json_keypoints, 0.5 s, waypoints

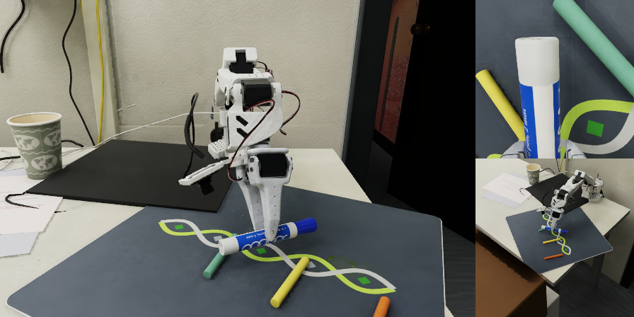R 324 104 46, 42 15 -90, -74 -51 -43, 16. Camera 679 135 265, -92 -17 -36, -18 98 1
{"arm": {"points": [273.0, 86.1, 153.9, 336.9, 113.0, 54.3, 310.1, 94.5, 38.6]}}

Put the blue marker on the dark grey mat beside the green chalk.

{"arm": {"points": [278.4, 25.1, 168.6, 329.4, 37.6, 60.2, 314.2, 26.3, 53.6]}}
